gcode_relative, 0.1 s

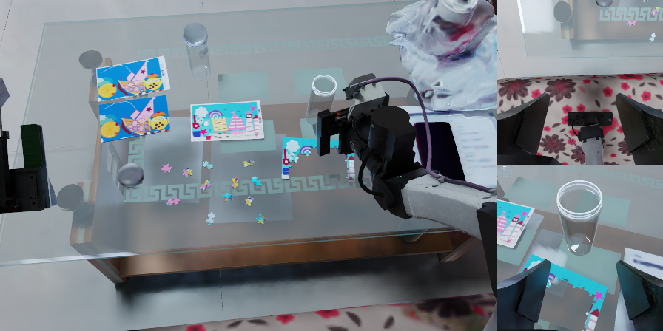R 504 -160 77, 92 26 -29, 27 -96 1, 87. L 270 343 285, 48 -1 -88, 1 -100 2, 87. Camera 12 49 794, 49 -3 -87, -7 -100 -1

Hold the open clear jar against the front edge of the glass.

T1 G91 G1 X10.3 Y3.0 Z0.6 A0.4 B-1.3 C0.4 S87.0
